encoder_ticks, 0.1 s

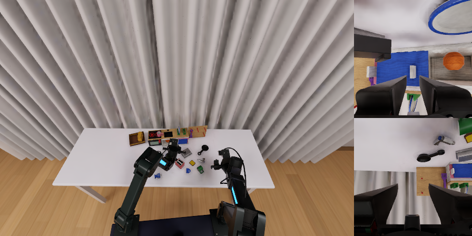R joints -22 62 21 -1 -16 -15, 295 -308 154, 77 1 -64, -1 100 0, 50. L joints -36 138 66 46 -18 -8, 487 -34 60, 87 -25 -42, 27 96 0, 18. Camera -112 -5 1016, 68 -4 -73, -6 -100 0
1802,2752,2282,2041,1869,1880,50,1635,3618,2804,2573,1838,1960,18

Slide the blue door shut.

1802,2752,2282,2041,1869,1880,51,1640,3646,2845,2559,1842,1961,17
